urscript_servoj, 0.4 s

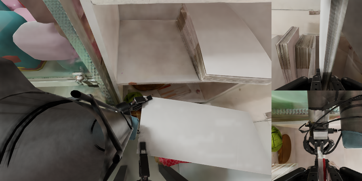R joints 147 -41 133 -93 148 -90, 323 76 -38, 100 -2 1, -1 0 100, 13. L joints 74 -40 119 -79 -218 90, 526 27 -38, 38 -92 0, -1 0 -100, 13. Camera 346 110 410, 46 -4 -89, -5 -100 2
servoj([2.5656, -0.7090, 2.3185, -1.6168, 2.5918, -1.5709]) # right
rq_move(217) # right
servoj([1.3000, -0.6963, 2.0685, -1.3742, -3.8007, 1.5676]) # left
rq_move(217) # left

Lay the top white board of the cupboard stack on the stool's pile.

servoj([2.5390, -0.6410, 2.2937, -1.6563, 2.5714, -1.5701]) # right
rq_move(255) # right
servoj([1.3066, -0.6354, 2.0293, -1.3982, -3.7942, 1.5679]) # left
rq_move(255) # left
